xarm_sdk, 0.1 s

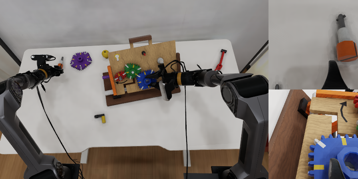R 394 -29 133, 19 88 -44, 60 25 76, 32. L 514 472 53, 69 0 -72, 1 -100 0, 44. Camera 14 -10 873, 41 6 -91, 2 -100 -6
right.set_servo_cartesian([393.6, -28.5, 132.7, 120.3, -28.7, 152.2])
right.set_gripper_position(271)
left.set_servo_cartesian([514.3, 472.1, 52.9, 179.9, -43.6, 0.4])
left.set_gripper_position(379)

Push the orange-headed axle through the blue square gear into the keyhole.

right.set_servo_cartesian([393.7, -28.6, 132.8, 120.3, -28.7, 152.2])
right.set_gripper_position(0)
left.set_servo_cartesian([527.1, 470.2, 38.2, 179.8, -42.2, 0.7])
